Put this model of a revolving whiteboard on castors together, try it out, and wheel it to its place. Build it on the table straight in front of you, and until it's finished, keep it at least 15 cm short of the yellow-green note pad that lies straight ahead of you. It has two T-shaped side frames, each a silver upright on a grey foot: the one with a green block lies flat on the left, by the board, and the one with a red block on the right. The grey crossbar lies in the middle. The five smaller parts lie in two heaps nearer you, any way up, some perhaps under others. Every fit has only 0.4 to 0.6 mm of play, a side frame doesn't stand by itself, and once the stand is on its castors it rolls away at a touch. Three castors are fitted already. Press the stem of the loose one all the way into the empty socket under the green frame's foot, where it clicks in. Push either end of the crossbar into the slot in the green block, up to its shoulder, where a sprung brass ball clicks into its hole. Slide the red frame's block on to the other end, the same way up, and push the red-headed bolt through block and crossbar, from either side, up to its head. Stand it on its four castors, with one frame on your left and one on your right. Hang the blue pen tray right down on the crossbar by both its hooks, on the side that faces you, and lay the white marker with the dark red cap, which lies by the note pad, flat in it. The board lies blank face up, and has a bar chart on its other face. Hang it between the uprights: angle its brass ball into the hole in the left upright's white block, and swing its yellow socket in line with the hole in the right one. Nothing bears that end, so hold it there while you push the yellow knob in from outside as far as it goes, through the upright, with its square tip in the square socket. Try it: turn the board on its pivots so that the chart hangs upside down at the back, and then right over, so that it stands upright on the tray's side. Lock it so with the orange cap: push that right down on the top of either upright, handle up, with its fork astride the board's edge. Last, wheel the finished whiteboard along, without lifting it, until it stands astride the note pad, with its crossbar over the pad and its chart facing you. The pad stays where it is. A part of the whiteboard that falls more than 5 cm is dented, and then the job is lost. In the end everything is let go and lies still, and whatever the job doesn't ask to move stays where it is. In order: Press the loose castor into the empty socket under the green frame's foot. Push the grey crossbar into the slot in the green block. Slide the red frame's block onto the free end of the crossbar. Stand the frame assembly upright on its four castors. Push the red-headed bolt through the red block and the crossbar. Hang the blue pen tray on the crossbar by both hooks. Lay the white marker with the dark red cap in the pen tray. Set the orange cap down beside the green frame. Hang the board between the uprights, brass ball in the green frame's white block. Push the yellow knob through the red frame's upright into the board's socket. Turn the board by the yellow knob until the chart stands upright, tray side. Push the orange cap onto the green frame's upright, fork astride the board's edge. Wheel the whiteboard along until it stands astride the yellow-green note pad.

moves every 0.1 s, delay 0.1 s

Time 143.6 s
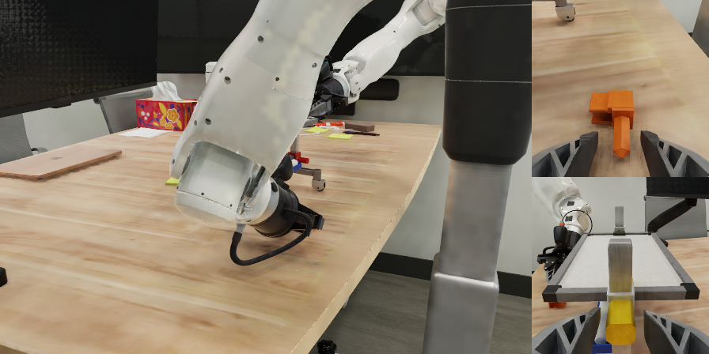C516 R519533492448523417416502554029e611468565 L516570419548554569582500443030e524468355

hold
hold
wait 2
R500500500500500500471 L500500500500499500470
R500500500500500500471 L500500500500499500470
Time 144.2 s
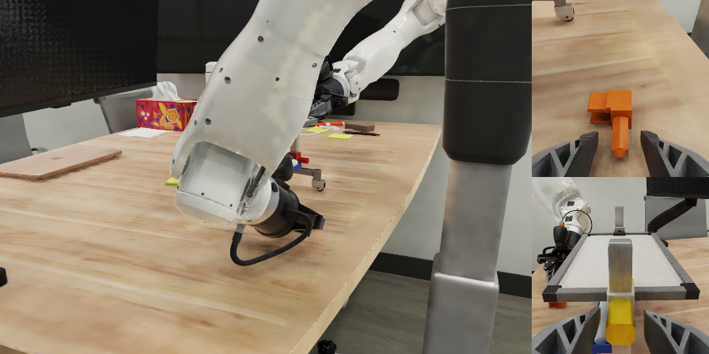C516 R519533492448523417416502554018e611468565 L516570419548554569582500443016e524468355

R500500500500500500484 L500500500500500500484
R500500500500500500484 L500500500500500500490
R500500500500500500484 L500500500500500500490
L500500500500500500490
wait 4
R500500500503500505490
R500500500506500509490
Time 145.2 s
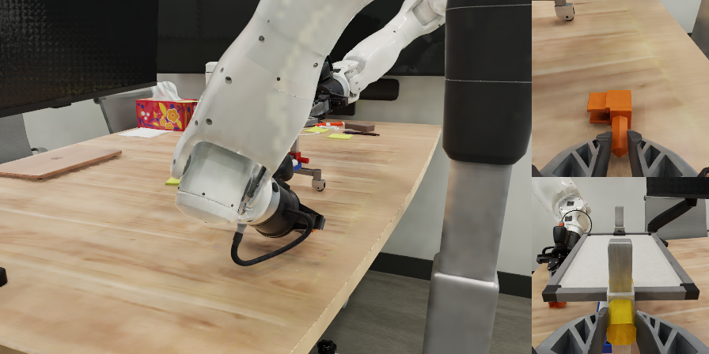C516 R519533492448523418415498553018e612468565 L516569419548554569582500443010e524468355

R501500500512500519490
R501500501517500528490
R503500500519500531490
R503500500520500532490
